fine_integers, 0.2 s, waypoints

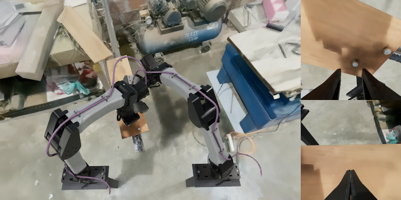R 366 93 859, -17 78 -61, 97 23 2, 0. L 223 100 843, -5 9 -99, -82 -57 -1, 30. Camera -90 -15 1625, 47 1 -88, -2 -100 -2
36617,9280,85865,-14393,-18347,-7381,0,22334,9963,84342,-27307,14221,1350,3035

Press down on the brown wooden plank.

36250,10344,85702,-14213,-18015,-7305,0,21559,10336,83933,-27317,14085,1976,2868
